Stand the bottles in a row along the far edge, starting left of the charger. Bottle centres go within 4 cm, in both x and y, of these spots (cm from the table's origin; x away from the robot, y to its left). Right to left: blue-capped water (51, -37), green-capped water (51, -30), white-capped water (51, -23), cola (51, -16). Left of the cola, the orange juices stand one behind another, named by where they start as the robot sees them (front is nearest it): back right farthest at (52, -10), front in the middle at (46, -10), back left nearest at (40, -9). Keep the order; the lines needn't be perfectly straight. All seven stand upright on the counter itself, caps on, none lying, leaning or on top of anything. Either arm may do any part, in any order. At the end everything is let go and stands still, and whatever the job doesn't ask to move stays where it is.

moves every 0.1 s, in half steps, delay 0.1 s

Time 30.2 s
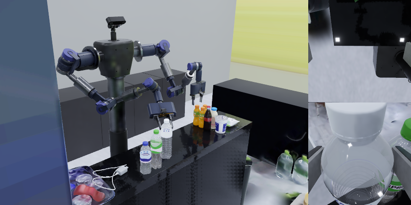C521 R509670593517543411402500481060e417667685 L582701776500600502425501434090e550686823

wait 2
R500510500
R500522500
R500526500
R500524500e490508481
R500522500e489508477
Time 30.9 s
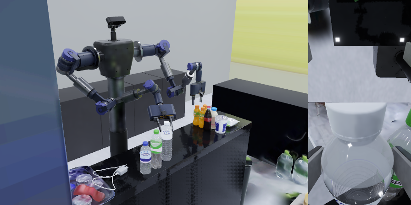C521 R509674594517543412402500481060e416668686 L582701776500600502425501434090e550686823

R500520497
R499518499
R500518500
R500510500500500500521
R500502500500500500521e498502490
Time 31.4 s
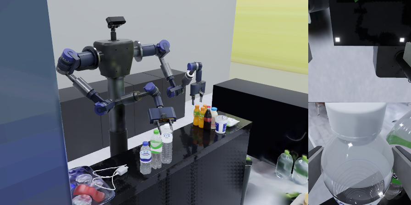C521 R509678594518543411402500481064e414669683 L582701776500600502425501434090e550686823

R500502500501500501512e498500490
hold
hold
hold
R497490503
R498478506
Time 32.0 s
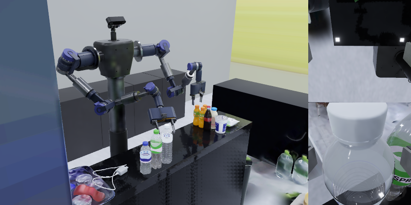C521 R510678593518542411402500480080e414669682 L582701776500600502425501434090e550686823

R500476506
R500476506
R500474506e500496484
R499474504e500496482
R499474504
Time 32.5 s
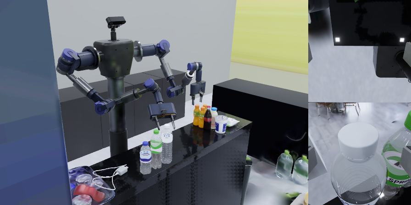C521 R509671595518543411402500480080e415667681 L582701776500600502425501434090e550686823

R498474506
R499474507
R500476506
R500476506
R499474504e502494486
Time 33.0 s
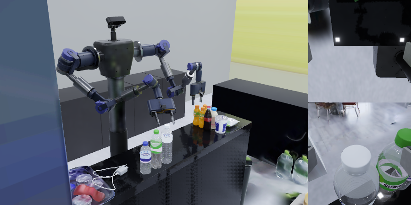C521 R509664596517542411402499481080e416666680 L582701776500600502425501434090e550686823

R499474504500500500510e502494483
R499474504500500500510
R499486504
hold
hold
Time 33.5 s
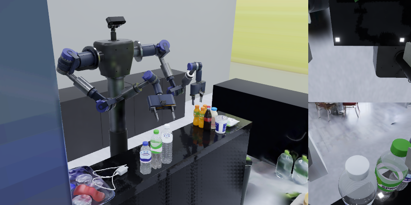C521 R509659597517542411402500481089e417664678 L582701776500600502425501434090e550686823

hold
R487494491e497502495
R450480469504506501500e489506482
R404466445509514502500e482506466
R365452432511516502500e473510455
R337446431514516502500e466512448
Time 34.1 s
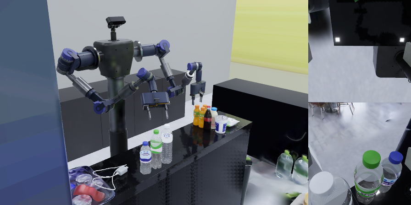C521 R494653590512546412401499486089e414665673 L582701776500600502425501434090e550686823

R325446439514514499500e461510444
R328450453513512498500e460510446
R346458466510510498500e464506453
R381468480507506498500e471504464
R430482492e482502478
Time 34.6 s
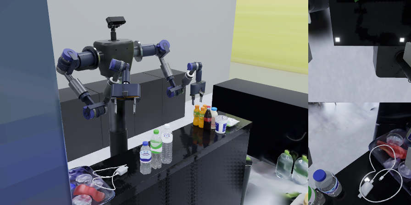C521 R448639576502557418400500497089e405668660 L582701776500600502425501434090e550686823

R473494497e492500491
R494498500
hold
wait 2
L500500494497502500500e500500500
L503500479490510502500e501500499
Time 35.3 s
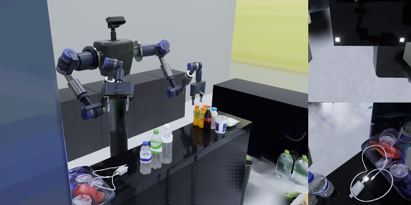C521 R444638576502557418400500498089e403668658 L582701776500600502425501434090e550686822

L507498456482522505500e504498493
L512492436473530506500e506496490
L512482420465536504500e508494488
L513472407458540503500e506494487
L515462398453542501500e508494485
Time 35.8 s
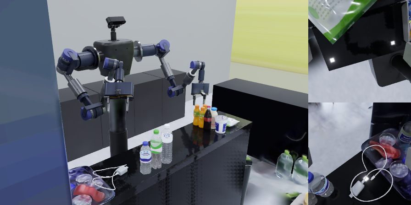C521 R444638576502557418400500498089e403668658 L584699759494597478410485459090e551685820

L515446396449540498500e509492484
L516432397444538494500e508494485
L519422402443536489500e506494484
L522414415444530488500e506494484
L522410426447524488500e506494487
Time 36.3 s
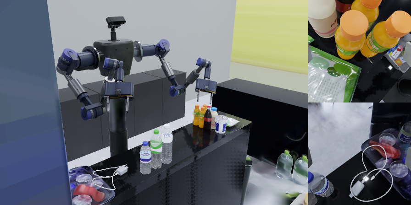C521 R444638576502557418400500498089e403668658 L588682732483576437402483506090e553683816

L523414440454518486500e505494488
L520426456462512488500e504496490
L515444471471508490500e501498493
L510466485484504494500e501498496
L504488496e501500499
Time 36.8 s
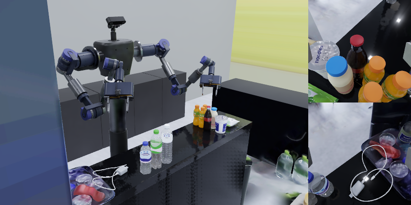C521 R444638576502557418400500498089e403668658 L593662719480551416403500523090e554682814

hold
hold
hold
hold
L498506490500500500463
L496514483500500500463
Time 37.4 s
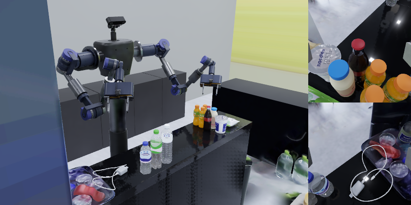C521 R444638576502557418400500498089e403668658 L594662718480550416403500523081e554682813

L496516483500500500481
L493516481
L494518479
L494518479
L495516482
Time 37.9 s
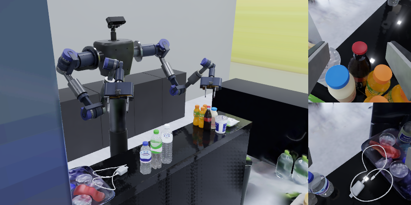C521 R444638576502557418400500498089e403668658 L593666713480550416403500523054e552683812

L495516482
L496516480
L496516480
L493518481
L493518481
